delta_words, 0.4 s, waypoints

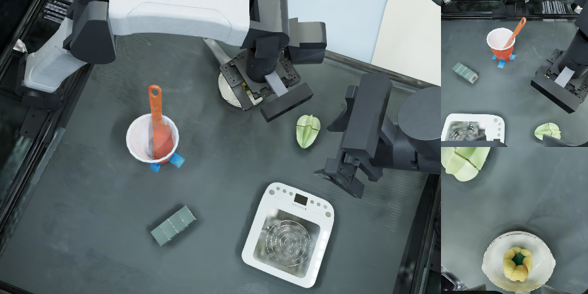R 59 686 326, 5 100 0, -87 4 -49, 73. L 170 528 114, -69 68 24, 34 1 94, 74. Camera 766, 0 97 23, 100 0 0

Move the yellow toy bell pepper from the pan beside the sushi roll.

R left 4 down 43 near 1 ccw 2 tipleft 3 L right 0
